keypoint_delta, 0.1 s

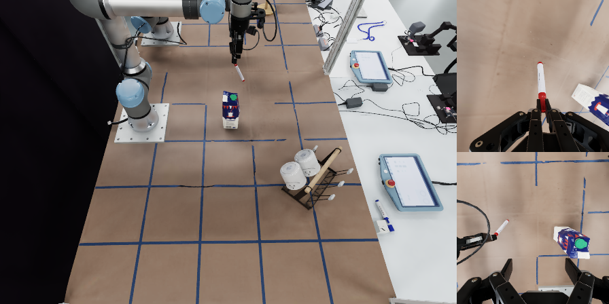R 37 685 890, -4 100 -1, -1 -1 -100, 88. L 26 868 1050, -9 89 -45, 34 -39 -85, 11. Camera 1008, -1 87 49, 100 1 0

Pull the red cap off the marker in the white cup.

R500500500 L463506454493485483502481462
